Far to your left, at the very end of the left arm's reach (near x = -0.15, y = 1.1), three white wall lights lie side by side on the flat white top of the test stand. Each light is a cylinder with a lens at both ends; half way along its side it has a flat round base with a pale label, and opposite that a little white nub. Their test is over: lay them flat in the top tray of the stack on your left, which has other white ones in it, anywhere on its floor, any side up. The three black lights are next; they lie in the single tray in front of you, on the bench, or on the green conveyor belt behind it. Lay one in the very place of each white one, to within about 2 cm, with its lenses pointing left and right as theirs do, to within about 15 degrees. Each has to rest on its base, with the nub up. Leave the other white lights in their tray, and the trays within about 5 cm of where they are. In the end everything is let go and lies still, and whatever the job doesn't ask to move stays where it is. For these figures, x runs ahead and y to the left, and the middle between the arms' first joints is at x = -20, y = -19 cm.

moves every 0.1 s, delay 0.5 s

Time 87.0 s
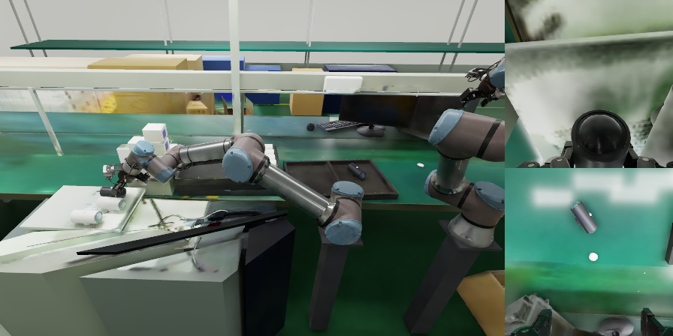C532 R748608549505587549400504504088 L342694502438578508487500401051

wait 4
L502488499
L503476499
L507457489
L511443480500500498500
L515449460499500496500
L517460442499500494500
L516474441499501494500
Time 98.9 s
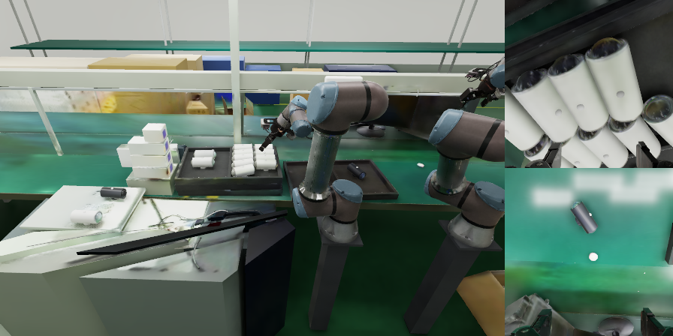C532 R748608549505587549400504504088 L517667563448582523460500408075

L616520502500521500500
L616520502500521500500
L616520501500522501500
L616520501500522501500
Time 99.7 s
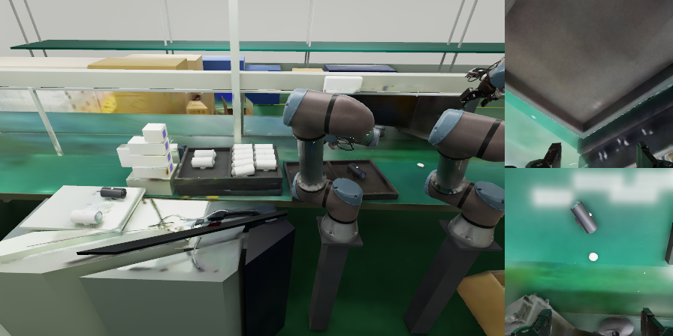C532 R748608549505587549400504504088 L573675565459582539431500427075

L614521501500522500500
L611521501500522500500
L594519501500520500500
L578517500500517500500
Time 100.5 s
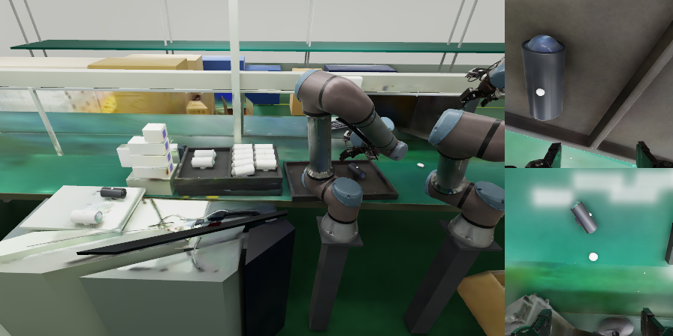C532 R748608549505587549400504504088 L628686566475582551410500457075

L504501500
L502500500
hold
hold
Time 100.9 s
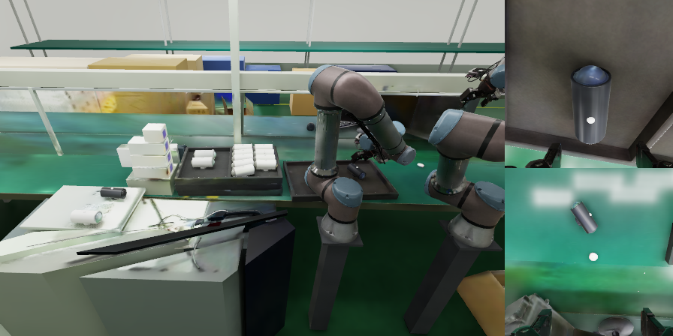C532 R748608549505587549400504504088 L643689566481582554405500467075

hold
hold
hold
L498514501500499500500
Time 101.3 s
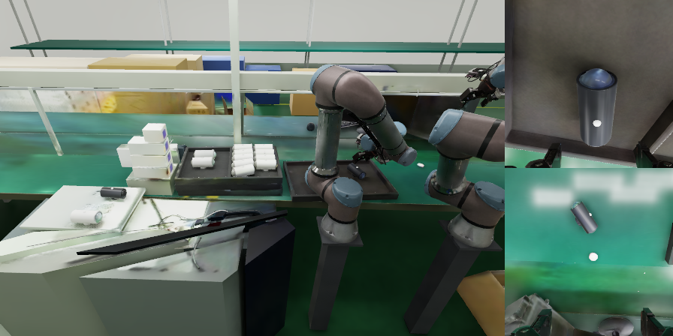C532 R748608549505587549400504504088 L644689566482582554405500468075

L497529503501497500500
L497543503
L496552503
L497546502
L497537501
L497527501
L498519500
L498512500500500500460
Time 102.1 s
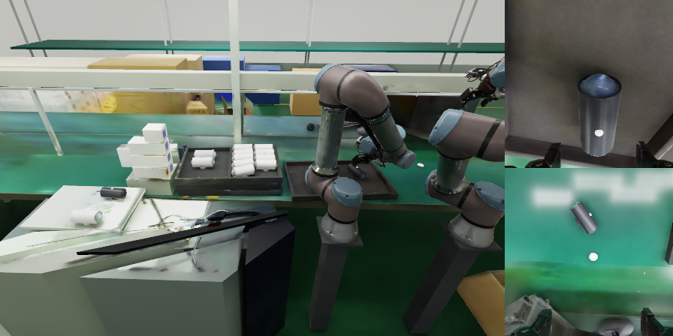C532 R748608549505587549400504504088 L644695566481582554406500467075

L498506500500500500460
L499502500500500500460
hold
L499499500500500500460
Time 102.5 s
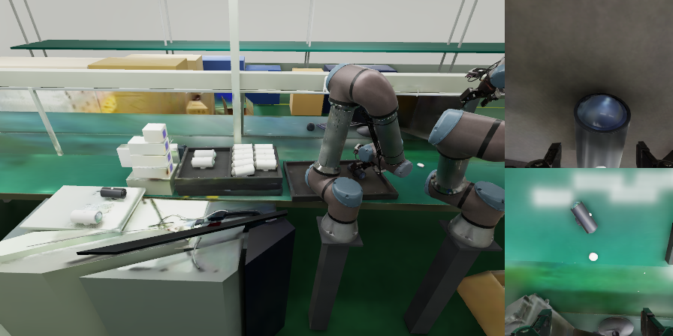C532 R748608549505587549400504504088 L644704567481582554406500466075

L499498500500500500460
L499497500500500500460
L499496500500500500460
L499497500
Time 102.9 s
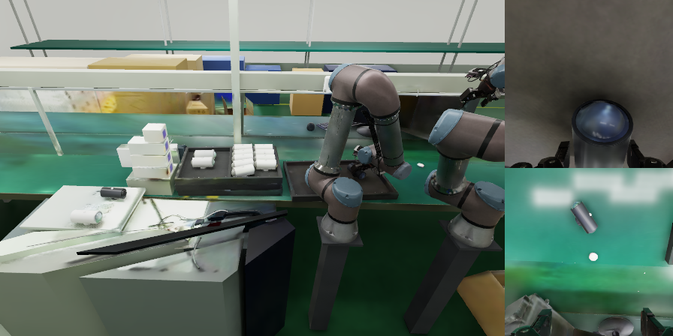C532 R748608549505587549400504504088 L644706567481582554406500466054

L499497500
hold
hold
hold
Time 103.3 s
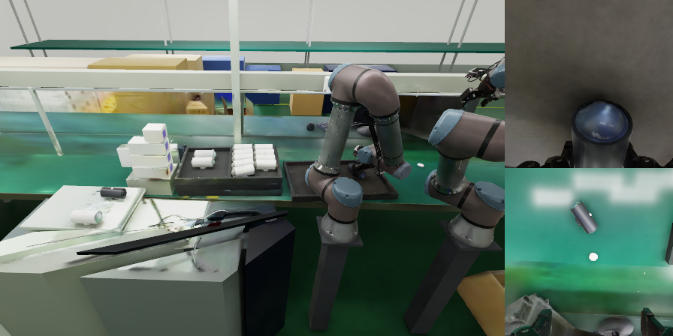C532 R748608549505587549400504504088 L644706567481582554406500466049

hold
hold
hold
hold
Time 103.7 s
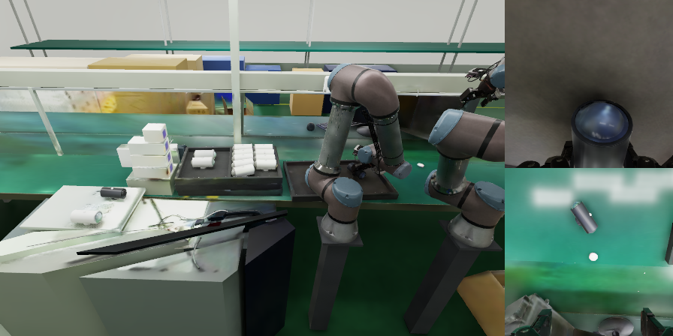C532 R748608549505587549400504504088 L644705567481582554406500466049

L501483498
L502467496
L483447488500497500490
L465432481500495500490
L436434473500492500490
L413440468500490500490
L395450464500488500490
L384458462500487500490
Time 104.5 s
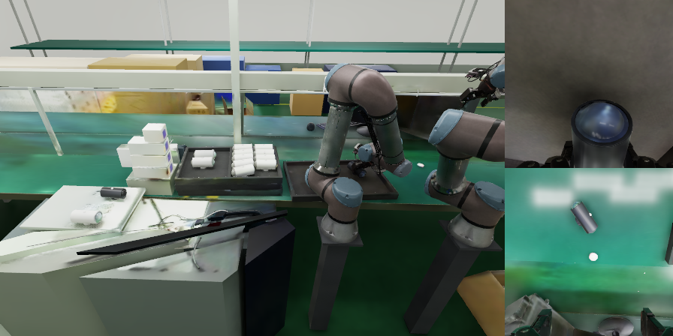C532 R748608549505587549400504504088 L643702566481582554406500466049

L379464460500486500490
L377467459500486500490
L376470459500486500490
L375472459500486500490
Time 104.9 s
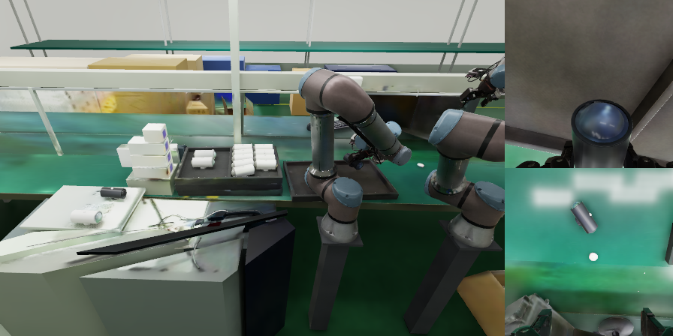C532 R748608549505587549400504504088 L631686561478582553408500461049

L374475458500486500490
L374476458500486500490
L374479457500486500490
L374480457500486500490
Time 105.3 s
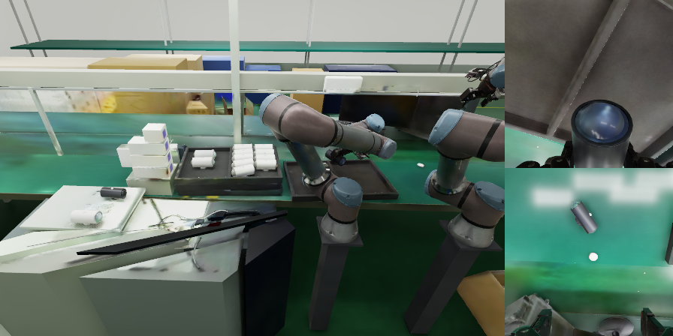C532 R748608549505587549400504504088 L603676552472582550413501451049

L374482457500486500490
L374484458500487501490
L373487458500487501490
L371489458500487501490
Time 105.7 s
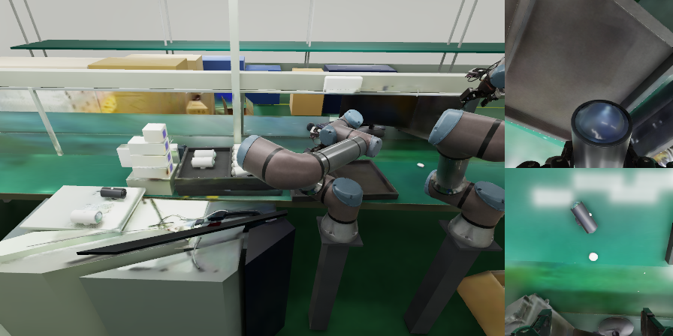C532 R748608549505587549400504504088 L572669543467582547419501441049

L370492458501487501490
L369494458501487501490
L368498458501488501490
L368501458500488501490
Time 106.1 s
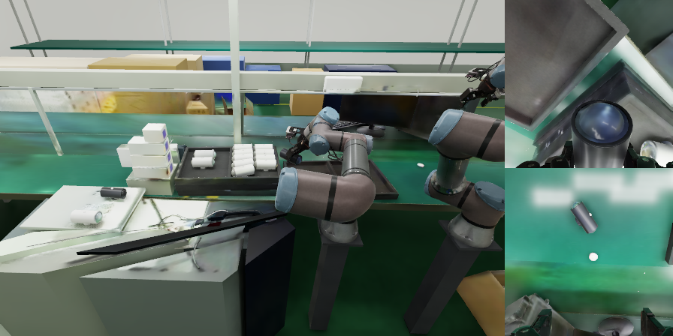C532 R748608549505587549400504504088 L542665533462583542427501432049

L368503459500488501490
L368505460500487501490
L368507461500487500490
L368508461500487500490
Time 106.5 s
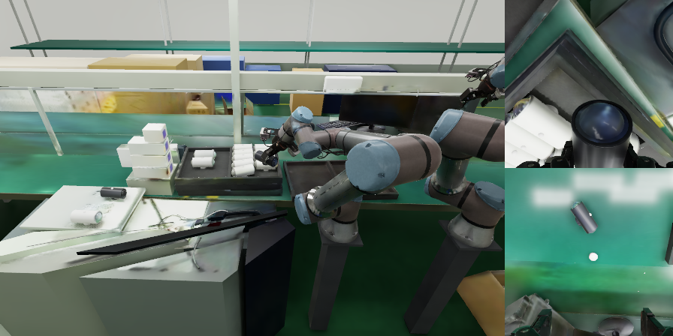C532 R748608549505587549400504504088 L512662524457582537435501424049

L369510462500487500490
L369511463500487500490
L369512464500487500490
L369513465500487500490
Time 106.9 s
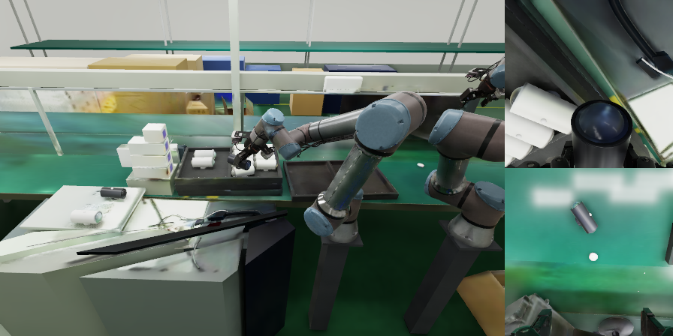C532 R748608549505587549400504504088 L481662515453582533443500418049

L369514466500488500490
L370516466500488500490
L370517467500488500490
L371517467500487500490
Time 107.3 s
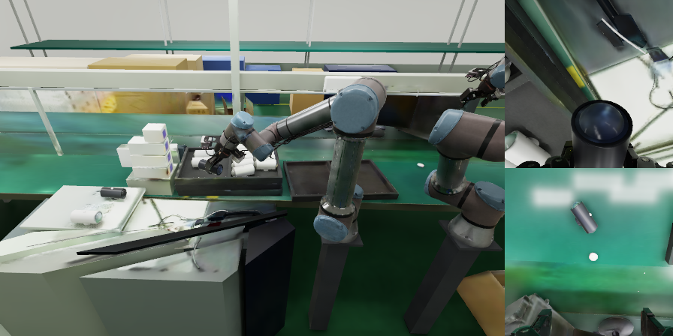C532 R748608549505587549400504504088 L450663506450582527452500412049

L371518468500487500490
L371519468500487500490
L371520469500487500490
L371521469500487500490
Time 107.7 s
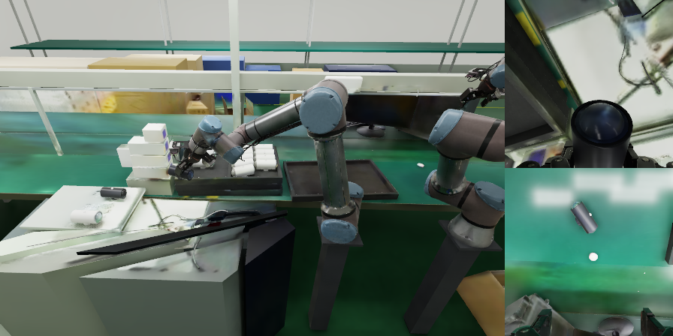C532 R748608549505587549400504504088 L418666499447582522462500408049

L379533472500488500490
L387546474500489500490
L416558481500492499490
L442566487500495499490
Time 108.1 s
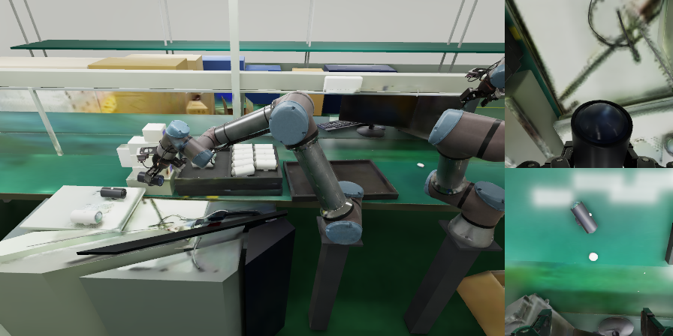C532 R748608549505587549400504504088 L387669491445582516472500404049

L467557493500497499490
L483546496
L492532499
L496523500
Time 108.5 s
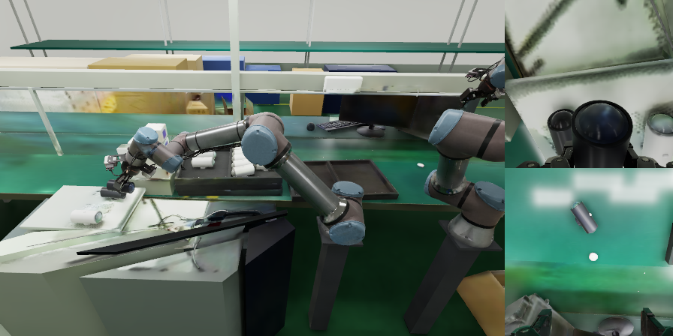C532 R748608549505587549400504504088 L357676485443582511481500402049

L498515500
L499510500
L500507500
L500505500
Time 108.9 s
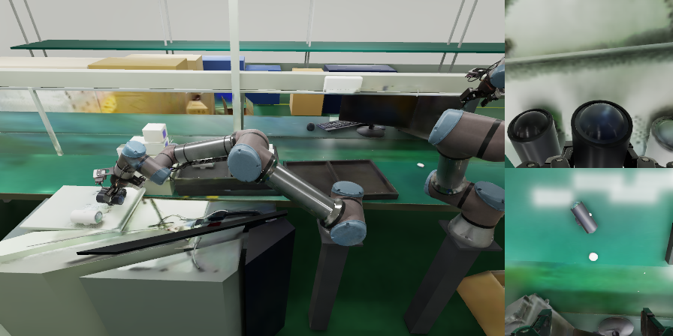C532 R748608549505587549400504504088 L346689482444582509485500401049

L500504500
L500503500
hold
hold
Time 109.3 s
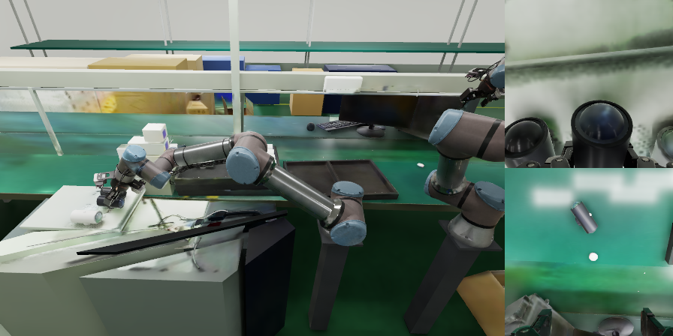C532 R748608549505587549400504504088 L346693482444582509485500401049

hold
hold
hold
R500515502496497500486 L500498500500500500514
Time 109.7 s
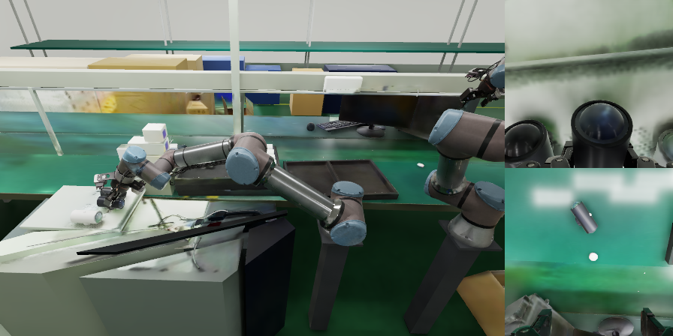C532 R748608549505587549400504504088 L345694482444582509485500401049

R501531505491494500486 L500498500500500500513
R502558509484489500486 L502484500500500500513
R503581512477485500490 L504470500500500501513
R503599515472481499500 L496453486500498501521
R503611516469479498500 L488440473501496502512
